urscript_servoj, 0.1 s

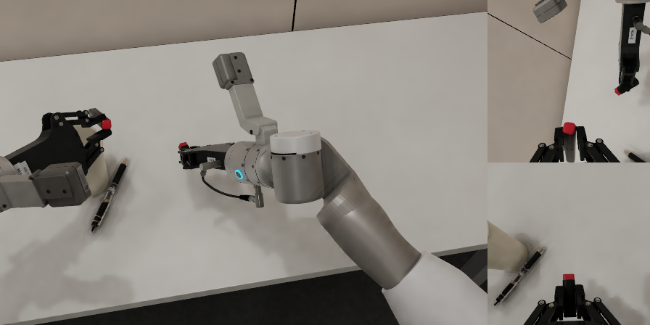R joints 44 17 -43 -85 77 48 -28, 557 22 93, 52 53 -67, 38 -85 -37, 13. L joints -26 48 23 -103 3 1 -35, 533 134 216, 67 -68 -30, -59 -24 -77, 15. Camera 78 -19 860, 51 -5 -86, -8 -100 0
servoj([0.7680, 0.2927, -0.7462, -1.4790, 1.3491, 0.8358, -0.4845]) # right
rq_move(210) # right
servoj([-0.4578, 0.8323, 0.3982, -1.7922, 0.0528, 0.0147, -0.6187]) # left
rq_move(203) # left

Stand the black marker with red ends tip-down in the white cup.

servoj([0.8090, 0.3094, -0.7908, -1.4396, 1.3033, 0.8491, -0.4069]) # right
rq_move(255) # right
servoj([-0.4984, 0.8131, 0.3803, -1.7553, -0.0091, 0.0729, -0.6604]) # left
rq_move(255) # left
